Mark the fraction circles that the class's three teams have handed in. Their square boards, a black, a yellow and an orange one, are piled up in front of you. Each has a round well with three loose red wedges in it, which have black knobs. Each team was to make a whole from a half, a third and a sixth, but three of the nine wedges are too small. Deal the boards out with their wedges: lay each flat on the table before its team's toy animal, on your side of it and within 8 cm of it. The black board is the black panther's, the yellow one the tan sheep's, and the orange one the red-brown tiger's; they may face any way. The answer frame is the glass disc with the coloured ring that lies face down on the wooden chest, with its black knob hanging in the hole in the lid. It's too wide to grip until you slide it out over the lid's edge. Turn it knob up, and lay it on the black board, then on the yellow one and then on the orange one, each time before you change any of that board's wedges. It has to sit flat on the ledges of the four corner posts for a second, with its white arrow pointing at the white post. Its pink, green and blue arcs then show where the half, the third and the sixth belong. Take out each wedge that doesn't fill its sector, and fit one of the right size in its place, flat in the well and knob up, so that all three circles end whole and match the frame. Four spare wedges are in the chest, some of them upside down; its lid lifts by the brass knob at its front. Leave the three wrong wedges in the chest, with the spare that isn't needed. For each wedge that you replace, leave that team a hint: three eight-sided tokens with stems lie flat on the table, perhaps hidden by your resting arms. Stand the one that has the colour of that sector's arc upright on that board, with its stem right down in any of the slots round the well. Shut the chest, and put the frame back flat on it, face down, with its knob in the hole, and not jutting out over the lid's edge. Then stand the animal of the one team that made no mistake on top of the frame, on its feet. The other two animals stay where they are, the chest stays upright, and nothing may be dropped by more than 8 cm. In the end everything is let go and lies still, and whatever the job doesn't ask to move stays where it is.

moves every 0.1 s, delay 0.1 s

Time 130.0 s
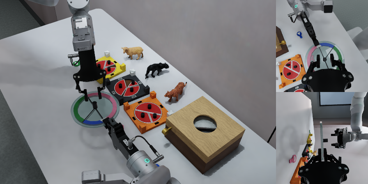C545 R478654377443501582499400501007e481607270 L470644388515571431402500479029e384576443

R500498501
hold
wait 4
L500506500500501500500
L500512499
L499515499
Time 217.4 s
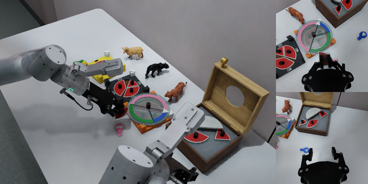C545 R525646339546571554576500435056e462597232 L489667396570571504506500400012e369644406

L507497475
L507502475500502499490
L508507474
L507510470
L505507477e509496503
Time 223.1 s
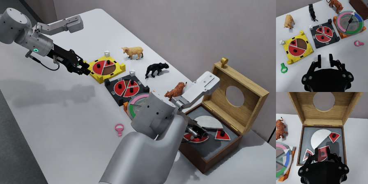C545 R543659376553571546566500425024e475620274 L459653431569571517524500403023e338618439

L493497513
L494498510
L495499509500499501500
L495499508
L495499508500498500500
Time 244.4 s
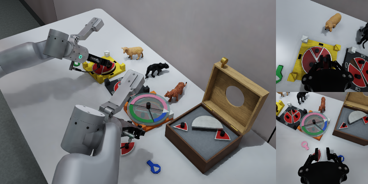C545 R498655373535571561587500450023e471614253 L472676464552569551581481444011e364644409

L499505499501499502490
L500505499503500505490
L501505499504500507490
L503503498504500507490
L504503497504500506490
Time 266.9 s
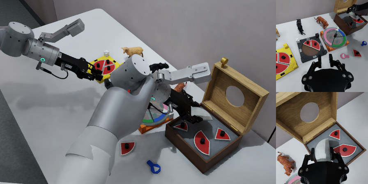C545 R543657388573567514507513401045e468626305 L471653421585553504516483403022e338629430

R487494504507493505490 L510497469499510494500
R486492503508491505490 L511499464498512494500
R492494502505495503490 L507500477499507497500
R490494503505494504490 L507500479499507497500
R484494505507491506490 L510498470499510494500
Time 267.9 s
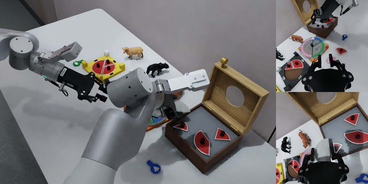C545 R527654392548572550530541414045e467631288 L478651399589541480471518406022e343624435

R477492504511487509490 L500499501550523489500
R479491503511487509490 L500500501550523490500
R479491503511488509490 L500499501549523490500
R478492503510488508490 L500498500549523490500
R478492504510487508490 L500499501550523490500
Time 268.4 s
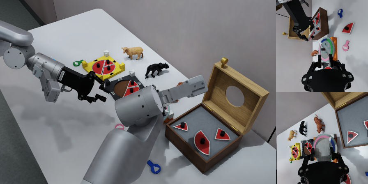C545 R515651394522566572539562432045e466632280 L478652399589542481455586475022e347612444

R478492504511487509490 L501498500549523489500e507484507
R480493503511488509490 L501498500549523489500e506486506
R480494503510488509490 L500500500549523490500
R479493503510488509490 L500500501549523490500
R479493503510488510490 L500499501549523490500
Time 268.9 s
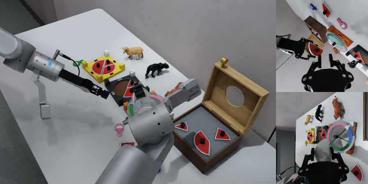C545 R502648396493552585542579456045e465632276 L478652399589541481482571568022e351603447

R489496502506493506490e507493495 L500499501528513494500
R491496503506494505490e509491494 L501498500524511495500
R487495503506492504490 L500499499530514493500
R486497502505492505490 L500499499530514493500
R493496503504496503490 L500499498516508497500
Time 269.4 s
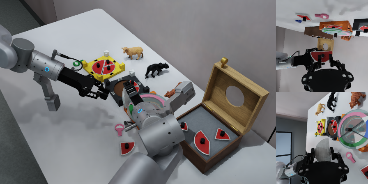C545 R494646397474539588537588472045e467630274 L478652400589541481512519598022e353598449

R495496503504497502490e509490496 L500499498505503499500
R493496503504496503490e512487495 L500499498
R494499501502496502490 L500500498
R493497502503496502490
R493496502504496502490
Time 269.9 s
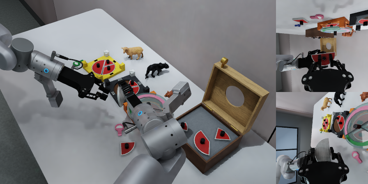C545 R490645398466532588534592480045e469627274 L478651400589541481517509598022e354597449

R493496503504495503490e509489501
R495497503502497502490e512486498
hold
R500498501
R500497501
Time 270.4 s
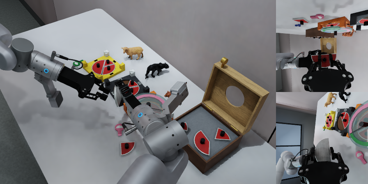C545 R488645398461527588532594485045e472624273 L478651399589541481517509598022e354597449

R500497501
R500497501
R501498501
hold
hold
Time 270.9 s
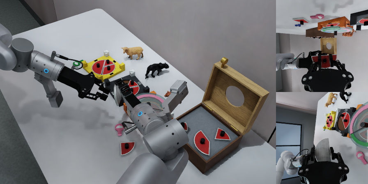C545 R488644399461527588532593485045e472624274 L478651399589541481517509598022e354597449

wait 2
L505497499
L510495498
L512494500
L510495501
L506497502
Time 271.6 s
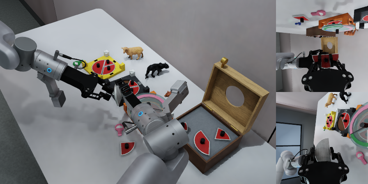C545 R488644399461527588532593485045e472624274 L481650398589541480518509598022e357597449

L506498502
L507498502
L508497501
L508497501
L506498502
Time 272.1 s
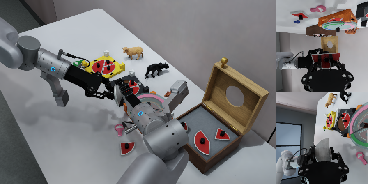C545 R488644399461527588532594485045e472624274 L484648398589541480518509598022e359597449

L503499503
L501500503
L500500503
L500500503
L501500503500499500478
L501500502499499500478
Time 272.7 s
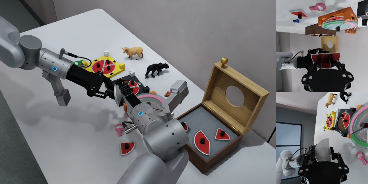C545 R488644399461527588532594485045e472624274 L485648398589541481517509598018e360597449

L500500500499500500487
L500500499500500500489
L500500499500500500489
L500500499500500500489
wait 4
R500500500500500500514
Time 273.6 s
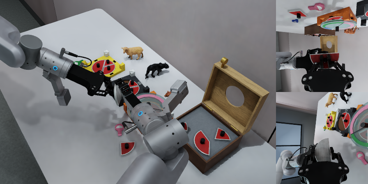C545 R488644399461527588532594485045e472624274 L485648398589541481517509598012e360597449

R500500500500500500513
R500500500500500500511
hold
hold
hold
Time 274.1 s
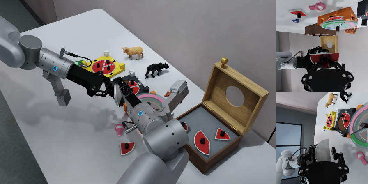C545 R488644399461527588532594485056e472623273 L485648398589541481517509598012e360597449

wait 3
R510496492
R521491485
R529487478
R527486476e513477486
R520490481e512477486
R516500480495502493500 L500500501479490505490
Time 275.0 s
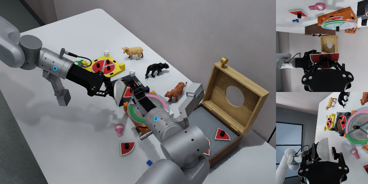C545 R497639390460527588532594486056e475618269 L485648398589541481517509598012e360598448

R512505476492503487500 L500500501458481509490
R514503473492504483500 L500500501451477510490
R512503473492504483500e499476468 L499502501451477511490
R512503473491504484500e498475469 L499502500451477511490
R511504472491504484500 L500501500451477511490
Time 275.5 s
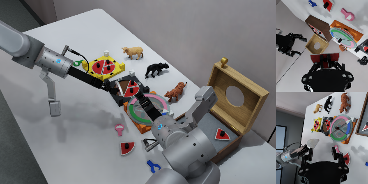C545 R505641378476546585552581471056e476608257 L485648398589542481479574564012e357604446

R511503473492504483500 L500501499451477511490
R511505472491504483500 L500500499451477510490
R511504473491504484500 L500501498451477510490
R511503474491504484500 L500501498450477511490
R512503473491504484500 L500500497450477511490
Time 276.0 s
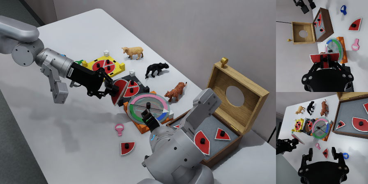C545 R513643364499564577569556455056e473600245 L485648399589542481454584471012e353615442

R511503473491504484500 L500500498450477510490e491537474
R511504474492504484500 L500507511467484509490e493525481
R510504475492504485500 L501515524482491508490
R505504483494502491500 L502511524493495505490
R503504485495502492500 L503509523493496505490
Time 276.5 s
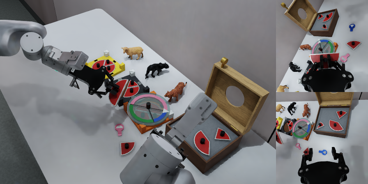C545 R520644351523571566577528443056e468593237 L485651404587545481460543419012e350625435

R507504482494503489500 L503512527490495507490
R506504482494502490500 L504511532491494507490
R505504483494502490500 L504510531492494507490
R508505480494503489500 L505511532491494507490
R505505482494503491500 L505510530491494506490
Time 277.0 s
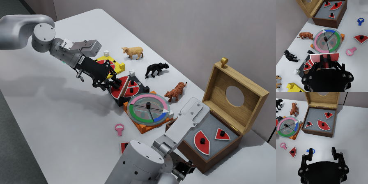C545 R524645343540571558577507437056e465589233 L486658418583553481463525410012e352625435

R501504490496501496500 L505511530491494507490
R498502498 L504513530490495507490
R498501500 L505511530491495506490
L504505518495496503490
L504505512497498502490
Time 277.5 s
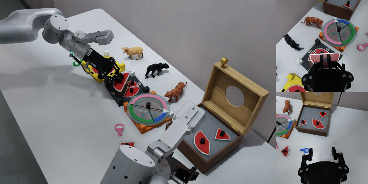C545 R525646340545571554577500436056e464588231 L487665432578560480470507405012e357624436

L503509510497498502490
L502511511497498502490
L502508507496499502490
L502505505497499502490
L502504502
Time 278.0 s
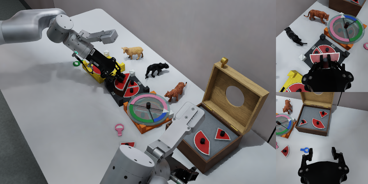C545 R525646340545571554577500436056e464588231 L488670437576562479473500404012e360624435

L501505498
L500507498
L499505498
L500505499
L502506499
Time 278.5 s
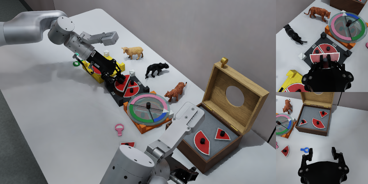C545 R525646340545571554577500436056e464588231 L488672438576562479473500404012e360624435

L502505499
L501502498
hold
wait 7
L500502499500499499490
L500503498500498499490
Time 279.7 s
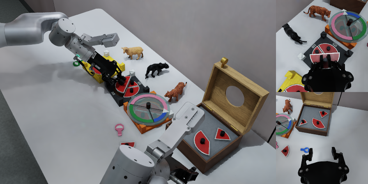C545 R525646340545571554577500436056e464588231 L488674438576562479473500404012e361625435

L499505498
L500505498
L500505500
L500506501
L498504502
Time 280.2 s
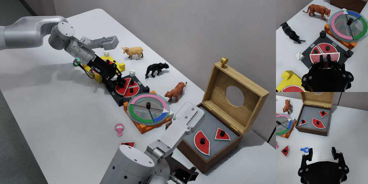C545 R525646340545571554577500436056e464588231 L488676437577561480475500403012e360626434

L496502502
L494501503
L493499503
L495499502
L496500502
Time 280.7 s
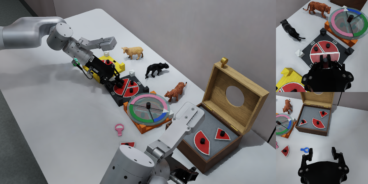C545 R525646340545571554577500436056e464588231 L486677437576561480475500403012e359626434

L496501502
L497502502500500501490
L499503501501500502490
L500503501501499504490
L501502501501499505490
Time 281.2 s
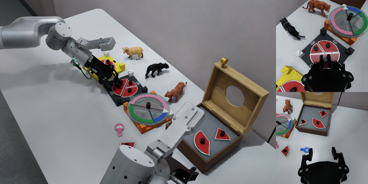C545 R525646340545571554577500436056e464588231 L485677438575563480475499403012e358626434

L502502500502500505490
L504502500502500505490
L503502500501500503490
hold
hold
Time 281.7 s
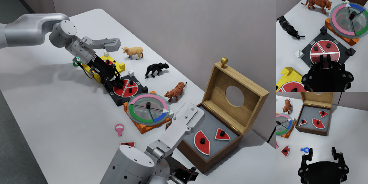C545 R525646340545571554577500436056e464588231 L486678437571568481475500403012e362624435

hold
L500501501500500500514
L500501501500500500512
L500501500500500500510
hold
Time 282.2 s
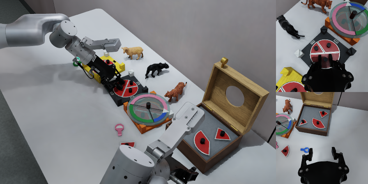C545 R525646340545571554577500436056e464588231 L486678438571568481475500403021e362624435

hold
hold
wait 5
R492507509500501500467 L501492501
R484513518500501500468 L502485501
R475518527501500501477 L496478504501498500500
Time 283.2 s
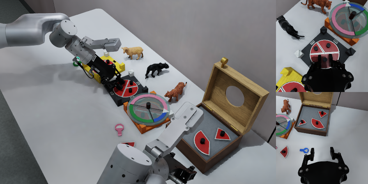C545 R524648341547571553576499435038e465589232 L486677437571568481475499403022e361624435

R476518527501500500494 L489476506501496500500
R477516524 L486480506500495500500
R477516524 L481483508500493500500
R477516525501500501500 L476482511500492501500
R477516525 L476483511500492501500
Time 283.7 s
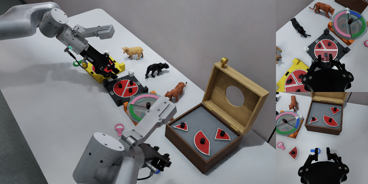C545 R514656353547571553575499434024e469599240 L480666440572568488484500401022e355623436

R478516524500501500500 L477483511500491501500
R477517525 L475484510500491501500
R477517525 L477485510500492500500
R480516522 L480489509500494500500
R483514520 L484492506500495501500
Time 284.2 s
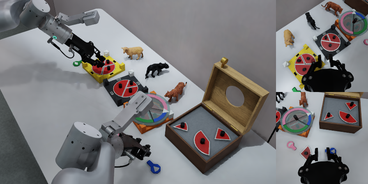C545 R503663364548570553574499433024e471611250 L469658446573569499498500400022e345624436

R484513518501501501500e496522518 L487494505500495501500
R488510514e495519515 L491494504500496500500e490492504
R493507508 L494497502e492489507
R495504507 L496500503
R495505507
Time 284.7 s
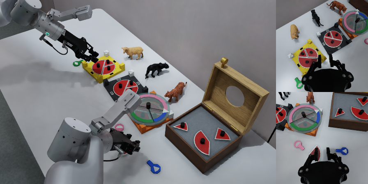C545 R497668371548570553574500433024e470619257 L465655448572569503505500400022e340622436

R493506508
R495505506
R495504506 Le498490506
R495504506 Le498489507
R495505506 L499499502
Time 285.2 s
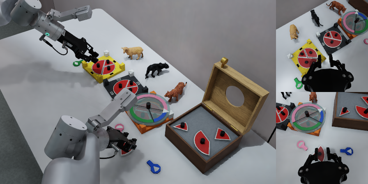C545 R494670374548570553574500433024e470621260 L465655448572569503505499400022e339621437

R497504504
R499502502
hold
hold
hold
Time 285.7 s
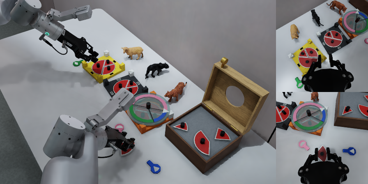C545 R493671375548570553574500433024e469622261 L464655448572569503505500400022e339619438

hold
hold
hold
R499507500
R499512500499498500500
R497514500499497501500
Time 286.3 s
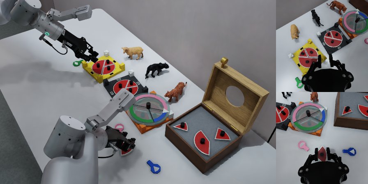C545 R494672375548570553574500433024e469622261 L464655448572569503505500400022e339619438

R499510499
R500507499
R500507499500499500500
R500508499
R500509498
